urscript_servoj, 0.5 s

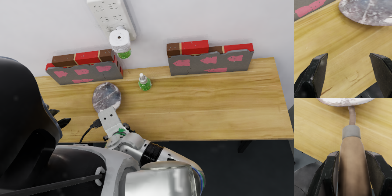R joints -23 -9 59 -10 57 44 -58, 196 57 55, 56 33 -76, 52 -85 2, 31. L joints 0 87 -44 -6 -62 -13 -8, 216 252 94, 66 -34 -67, -46 -89 0, 55. Camera -17 -189 717, 43 22 -88, 11 -97 -20
servoj([-0.4033, -0.1501, 1.0335, -0.1731, 0.9954, 0.7642, -1.0201]) # right
rq_move(155) # right
servoj([-0.0046, 1.5140, -0.7610, -0.1081, -1.0895, -0.2259, -0.1369]) # left
rq_move(80) # left

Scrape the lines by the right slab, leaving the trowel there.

servoj([-0.4042, -0.1468, 1.0154, -0.2062, 1.0116, 0.7743, -1.0395]) # right
rq_move(255) # right
rq_move(76) # left
